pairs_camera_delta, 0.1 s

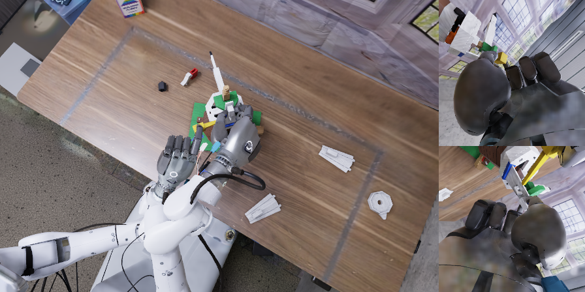R 29 -90 709, -20 -57 80, -97 25 -6, 12, tips -32 -156 234, -32 -174 235, -13 -152 139, 9 -147 136, 26 -157 126. L -52 -46 736, 32 -92 22, 0 -23 -97, 15, tips -33 146 235, -33 170 235, -12 143 142, 9 141 144, 23 151 131. Camera 956, 0 -23 -97

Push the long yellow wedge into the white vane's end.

R: position x=+0 y=+0 z=+0 rotation rx=+0.0 ry=-0.1 rz=+0.0 grip=-12 | L: position x=+6 y=-3 z=+1 rotation rx=+0.3 ry=-0.1 rz=+0.5 grip=-15 index index_x=+0 index_y=+0 index_z=+0 middle middle_x=+0 middle_y=+0 middle_z=+0
